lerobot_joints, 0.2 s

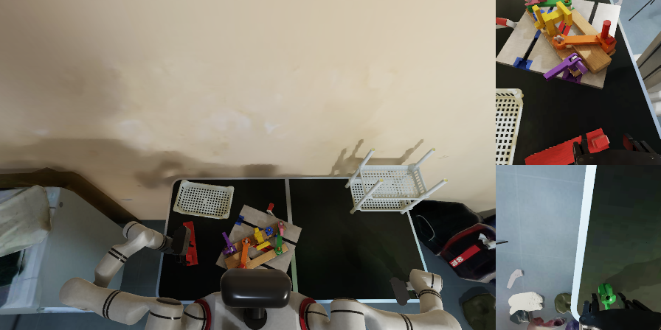R joints -8 59 -114 -61 -110 -45 -297, 128 -689 35, 4 -34 -94, 99 14 -1, 34. L joints -15 -58 107 105 85 78 251, 242 266 151, 1 -33 -94, -99 12 -5, 59. Camera -12 21 1329, 50 0 -87, 0 -100 0
{"right_j1.pos": -8.3, "right_j2.pos": 59.5, "right_j3.pos": -114.2, "right_j4.pos": -60.7, "right_j5.pos": -110.4, "right_j6.pos": -44.7, "right_j7.pos": -297.0, "right_grip.pos": 55, "left_j1.pos": -14.9, "left_j2.pos": -57.6, "left_j3.pos": 106.8, "left_j4.pos": 105.2, "left_j5.pos": 85.3, "left_j6.pos": 77.6, "left_j7.pos": 250.8, "left_grip.pos": 94}

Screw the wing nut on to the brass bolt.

{"right_j1.pos": -7.5, "right_j2.pos": 60.6, "right_j3.pos": -114.4, "right_j4.pos": -58.9, "right_j5.pos": -110.1, "right_j6.pos": -44.1, "right_j7.pos": -298.0, "right_grip.pos": 57, "left_j1.pos": -14.9, "left_j2.pos": -57.6, "left_j3.pos": 106.8, "left_j4.pos": 105.2, "left_j5.pos": 85.3, "left_j6.pos": 77.6, "left_j7.pos": 250.8, "left_grip.pos": 93}
